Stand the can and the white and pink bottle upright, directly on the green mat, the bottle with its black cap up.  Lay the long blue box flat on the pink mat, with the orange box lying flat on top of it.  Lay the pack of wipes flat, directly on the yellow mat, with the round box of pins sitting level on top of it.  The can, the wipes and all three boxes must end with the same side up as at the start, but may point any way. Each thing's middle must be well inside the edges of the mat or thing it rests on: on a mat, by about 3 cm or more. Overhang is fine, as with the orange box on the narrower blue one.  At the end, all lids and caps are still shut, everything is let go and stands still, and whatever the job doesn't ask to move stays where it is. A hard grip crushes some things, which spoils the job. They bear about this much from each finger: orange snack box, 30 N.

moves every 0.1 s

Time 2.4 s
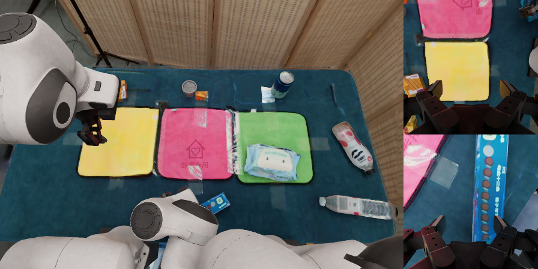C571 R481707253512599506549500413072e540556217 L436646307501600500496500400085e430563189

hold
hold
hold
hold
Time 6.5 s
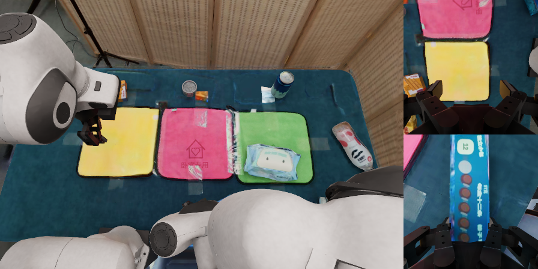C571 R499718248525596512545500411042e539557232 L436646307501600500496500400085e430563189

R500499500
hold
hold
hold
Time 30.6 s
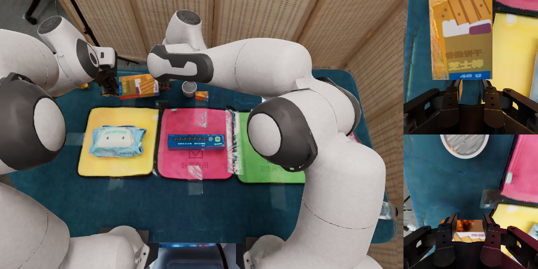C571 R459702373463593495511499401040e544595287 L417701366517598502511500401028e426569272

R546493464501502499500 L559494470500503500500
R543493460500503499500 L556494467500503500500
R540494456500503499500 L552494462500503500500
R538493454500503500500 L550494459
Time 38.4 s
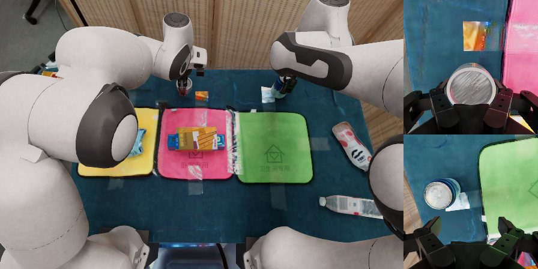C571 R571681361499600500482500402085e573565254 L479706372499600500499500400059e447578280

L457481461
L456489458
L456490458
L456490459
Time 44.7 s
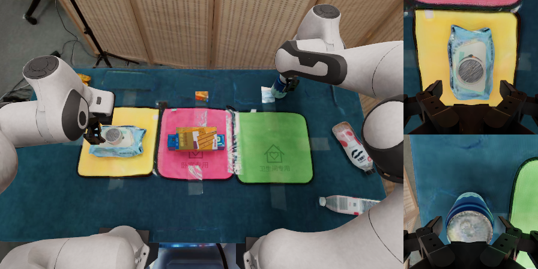C571 R581703375499600499499499400076e584582272 L418685320500600500499500400085e430554224

R500506501500500500460
R501504501501500500460
R501501500501500500460
R501501500500500500460
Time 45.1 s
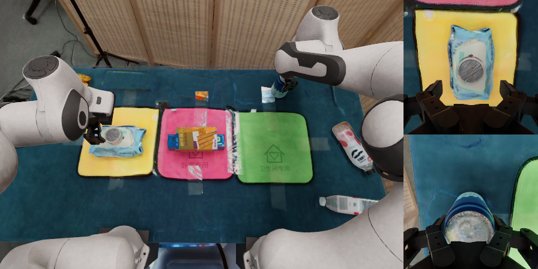C571 R581704376499600499499499400063e584582272 L418685320500600500499500400085e430554224

R501501500500500500460
hold
R500489500
R499477500
R490465485
R479461470
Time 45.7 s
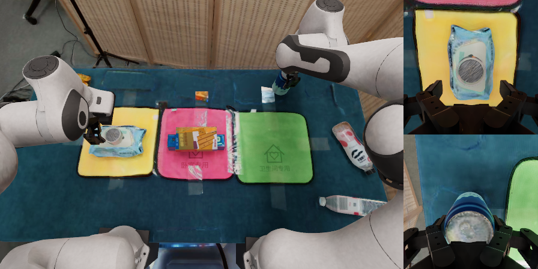C571 R579695373499600499499499400063e582577268 L418685320500600500499500400085e430554224

R469477452
R467490449
R467499448
R467498449
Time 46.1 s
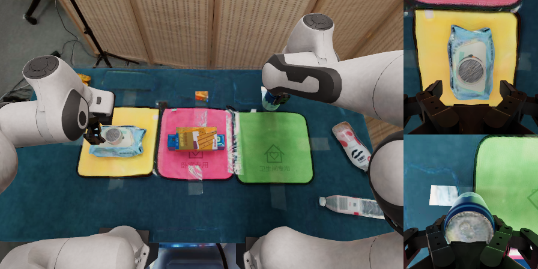C571 R567692355499600499500499400063e573566256 L418685320500600500499500400085e430554224

R468500450
R468504451
R476511462
R483514473
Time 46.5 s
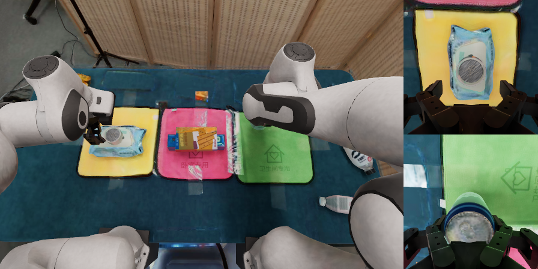C571 R554694336499600499500499400063e562559244 L418685320500600500499500400085e430554224

R492515488
R497514495
R500511501
R501509501
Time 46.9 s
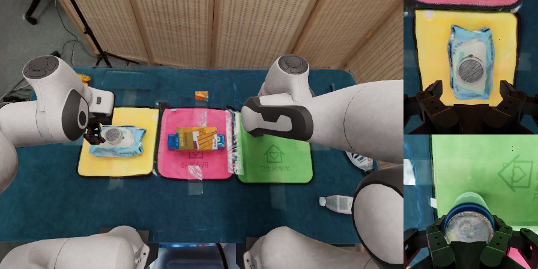C571 R552701332499600499500499400063e564560247 L418685320500600500499500400085e430554224

R500506501
R499504501
R500502502
R500502502
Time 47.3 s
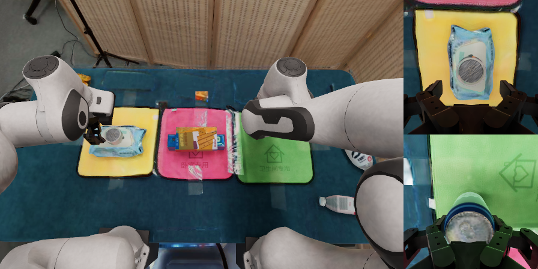C571 R551703332499600499500499400063e565561248 L418685320500600500499500400085e430554224

hold
R500501501
hold
hold
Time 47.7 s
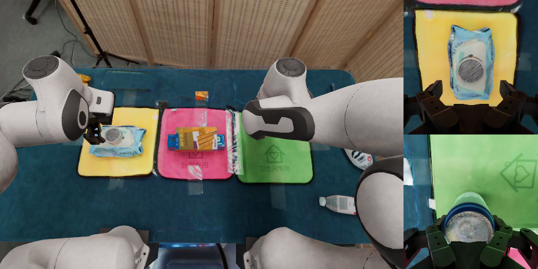C571 R551703332499600499499499400063e565561249 L418685320500600500499500400085e430554224

hold
hold
R500500500500500500522
R500499500500500500522
R500499500500500500522
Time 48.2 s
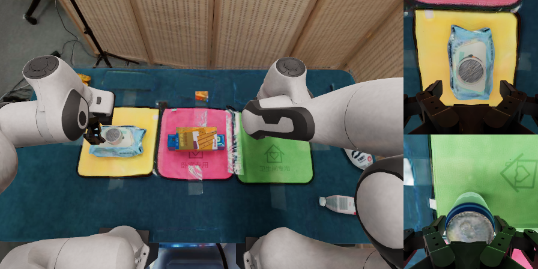C571 R552703333499600499499499400070e565561249 L418685320500600500499500400085e430554224

R500498499500500500515
R500486498500500500507
R500473498
R509457501
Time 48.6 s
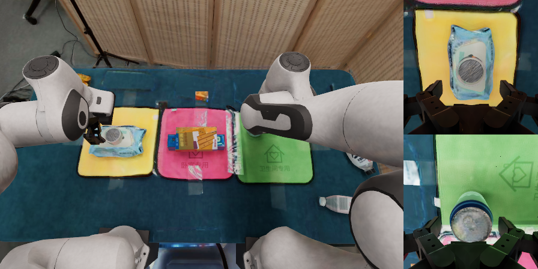C571 R552696333499600500499500400085e562559244 L418685320500600500499500400085e430554224

R517452503
R538470510501511503500
R551490514503521506500
R561509516503521507500
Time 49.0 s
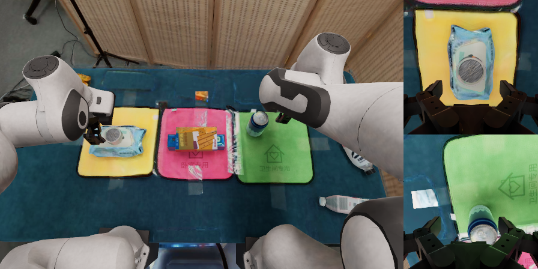C571 R569685337495600504479503402085e559557238 L418685320500600500499500400085e430554224

R559510518503518506500
R556507513503518505500
R557508505504519505500
R558510491504520506500
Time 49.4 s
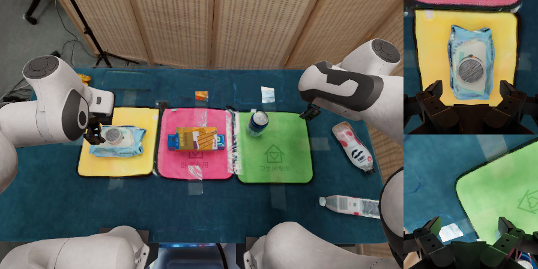C571 R591688341490599510455504411085e570559243 L418685320500600500499500400085e430554224

R557509485504520506500
R553507476504520506500
R550507471504520506500
R547507464504518505500
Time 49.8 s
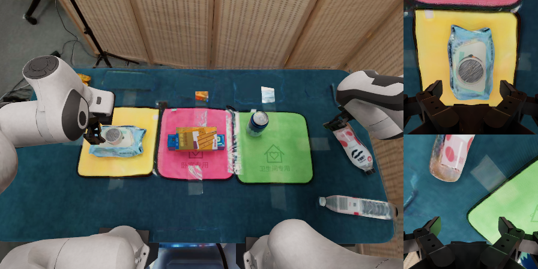C571 R618693330486597520427503432085e577560240 L418685320500600500499500400085e430554224

R546506462504518505500
R544506460504519505500
R544508461504520505500
R539513466504516504500
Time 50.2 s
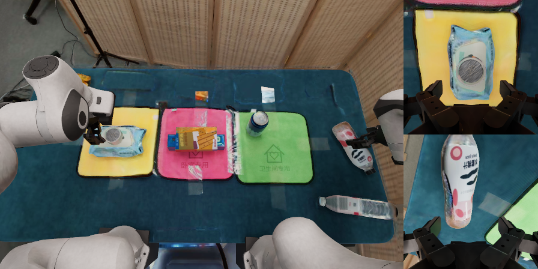C571 R637696313486595529410501455085e582560236 L418685320500600500499500400085e430554224

R533518471503512504500
R518521485502506502500
R508519495
R499510503e504504508
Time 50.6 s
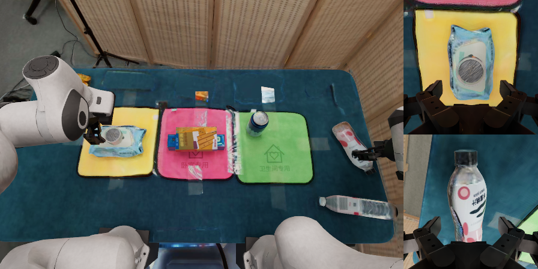C571 R644703307486594532407499463085e589563236 L418685320500600500499500400085e430554224

R499502502e499501506
R501497501
R499498500
hold
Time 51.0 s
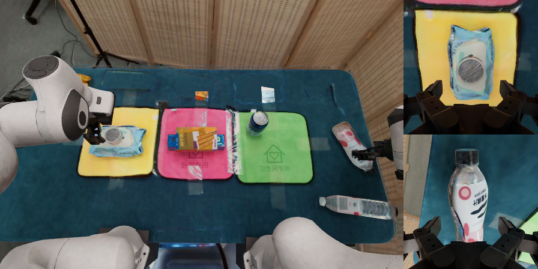C571 R644704307487594532407500463085e589563238 L418685320500600500499500400085e430554224

hold
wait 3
R500502500
R501505500500499500500
R502506500
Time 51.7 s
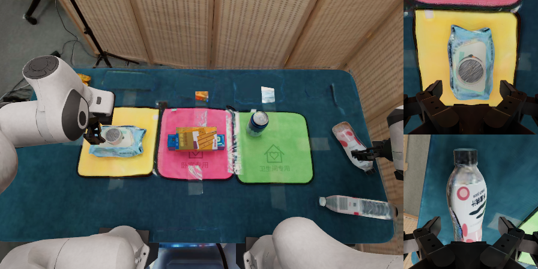C571 R644705307486594532408499462085e589564238 L418685320500600500499500400085e430554224

R503508501500499500500
R504507502500498500500
R503506501
R502507501
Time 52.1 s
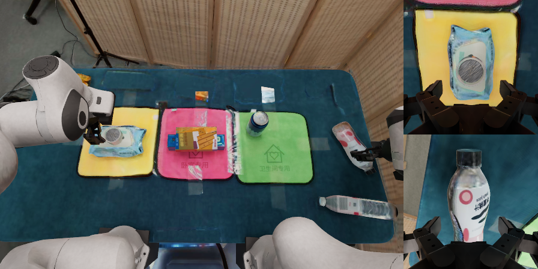C571 R645707307485594532408499460085e592565239 L418685320500600500499500400085e430554224

R501508500
R501507501
R502507501
R501507501
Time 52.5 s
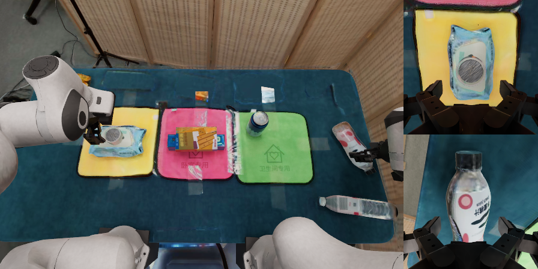C571 R645709307485594532408499460085e593566239 L418685320500600500499500400085e430554224

R501507501
R501507501
R502507502
R501507501
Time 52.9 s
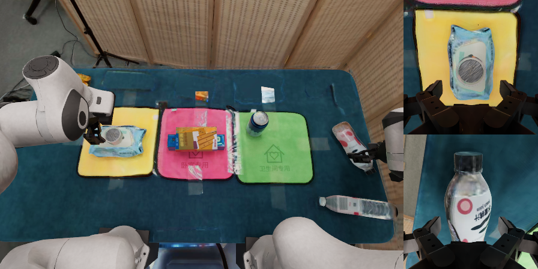C571 R645712307485594532408499460085e595567240 L418685320500600500499500400085e430554224

R501508501
R501507501
R501506501
R502507501
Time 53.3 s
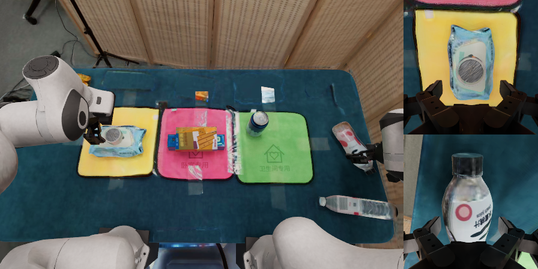C571 R644714307485594532408499460085e597568241 L418685320500600500499500400085e430554224

R502507501
R501507502
R501507501500500500460
R501507501500500500460
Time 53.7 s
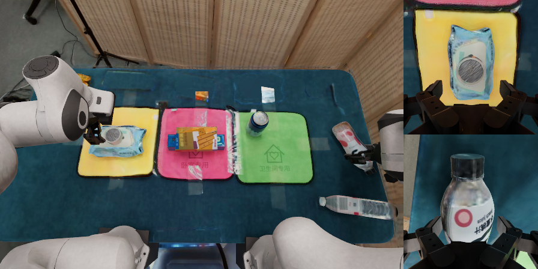C571 R644716307485594532408499460077e598570241 L418685320500600500499500400085e430554224

R502507501500500500460
R502505501500500499460
R500502501500500500460
R500502501500500500460
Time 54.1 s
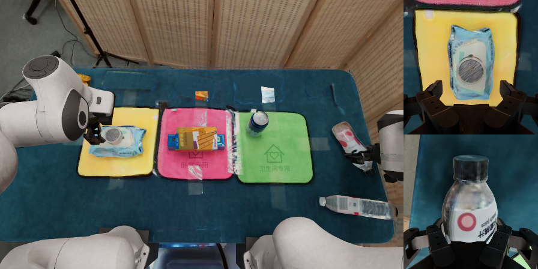C571 R645717307485594532408499460062e599570241 L418685320500600500499500400085e430554224

R500502501500500500460
R500502501500500500460
R500502501
R500502501
R500502501
R499488500
R499473500
R489459506496501499490
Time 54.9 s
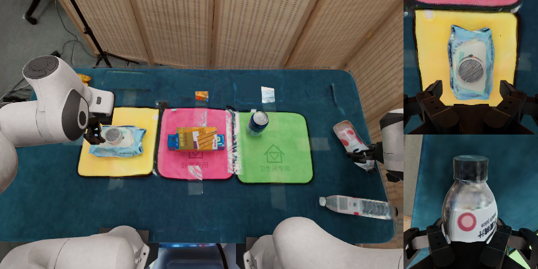C571 R644714307485594532408499460062e597569241 L418685320500600500499500400085e430554224

R480455512491503498490
R473471516484504498490
R483486510486504498490
R489490507483505497490
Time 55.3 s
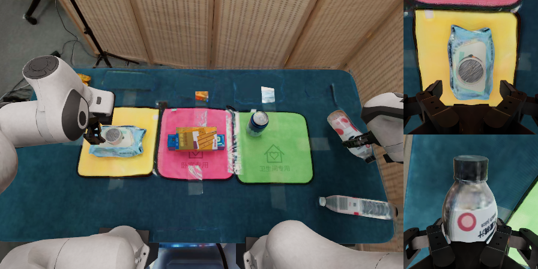C571 R635702313488598514406494465062e583562242 L418685320500600500499500400085e430554224

R495490503487504497490
R479485513480504496490
R470482518476507495490
R464480515470508494490
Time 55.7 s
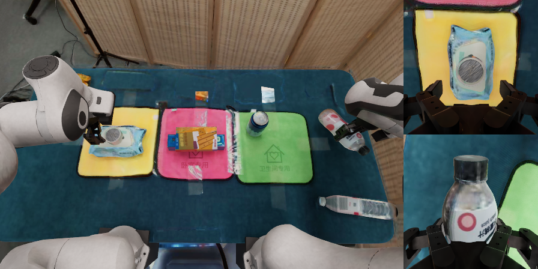C571 R626698316492599489404490473062e580562245 L418685320500600500499500400085e430554224

R465480515472507495490
R469482500471507495490
R470482494472508495490
R467481487472508494490
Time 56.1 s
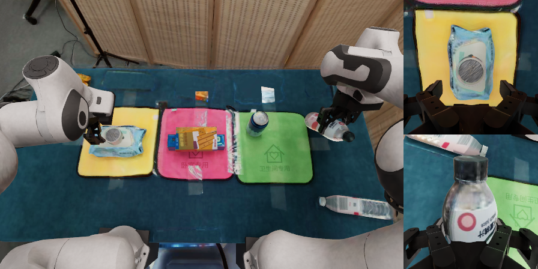C571 R609691317495584447401488491062e579569258 L418685320500600500499500400085e430554224

R467480482472507495490
R469482476471507495490
R470482474472507495490
R473486476472507495490
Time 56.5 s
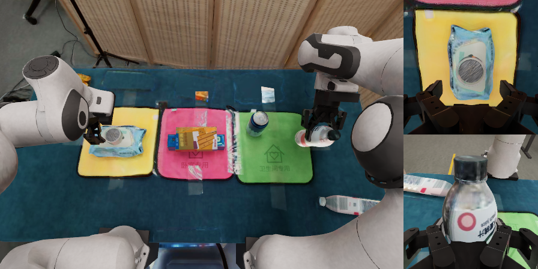C571 R594685307493556418400493504062e578576269 L418685320500600500499500400085e430554224

R476489479473507495490
R480497484481506496490
R483502485489504497490e493509511
R489505489496501498490e491501504
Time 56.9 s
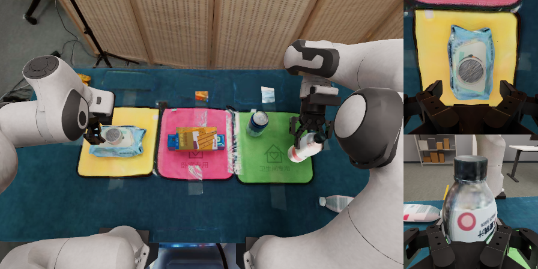C571 R586686300488535407401499512062e578584277 L418685320500600500499500400085e430554224

R494507493
R499510499
R502508499
R502504500
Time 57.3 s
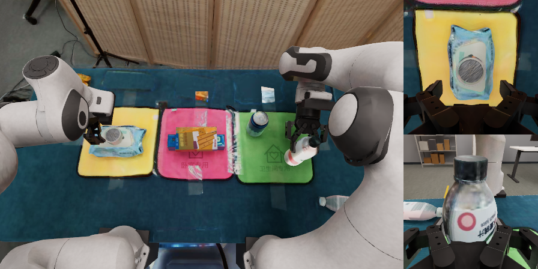C571 R584691299489535407401499512062e577585278 L418685320500600500499500400085e430554224

R501501500
R502499500
R502499500
hold
R502500500
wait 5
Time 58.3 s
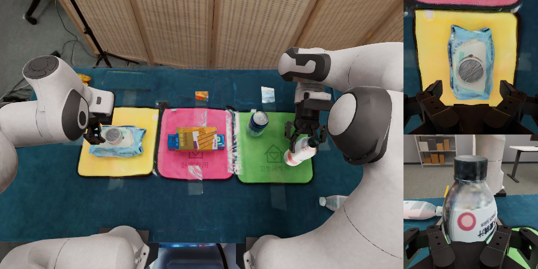C571 R584692299488535407401499512062e577586279 L418685320500600500499500400085e430554224

hold
hold
hold
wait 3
R500500500500500500523
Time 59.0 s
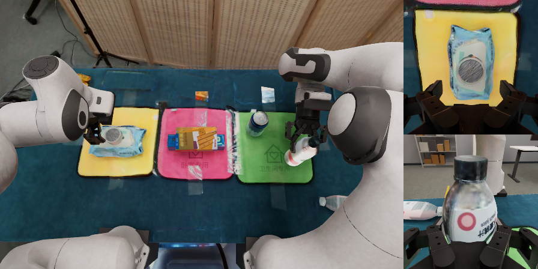C571 R585692299489535407401500512062e577586279 L418685320500600500499500400085e430554224

R500500501500500500523
R500500501500500500523
R498499502500501501516
R499495512500501501508
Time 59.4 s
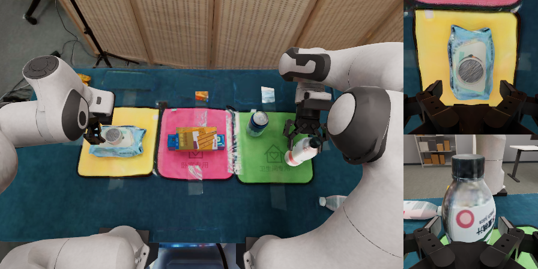C571 R585692300489535407401500512085e577587279 L418685320500600500499500400085e430554224

R501491522
R503480533
R502471537
R502461527
